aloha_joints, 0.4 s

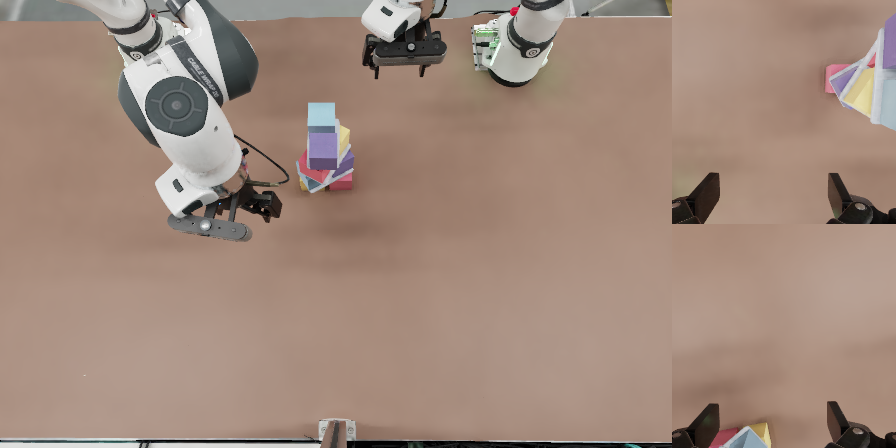R joints 25 23 8 -84 -4 107 44, 574 -162 307, 0 0 -100, -16 -99 0, 86. L joints -28 -16 -27 -130 -6 115 -52, 267 139 314, 0 2 -100, 2 -100 -2, 86. Camera 856 27 1053, -33 -2 -94, 0 100 -2
[-0.486, -0.273, -0.471, -2.261, -0.102, 2.013, -0.916, 1.00, 0.439, 0.394, 0.146, -1.468, -0.063, 1.872, 0.765, 1.00]

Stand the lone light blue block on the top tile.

[-0.490, -0.323, -0.456, -2.305, -0.148, 2.024, -0.898, 1.00, 0.439, 0.394, 0.146, -1.468, -0.063, 1.872, 0.765, 1.00]
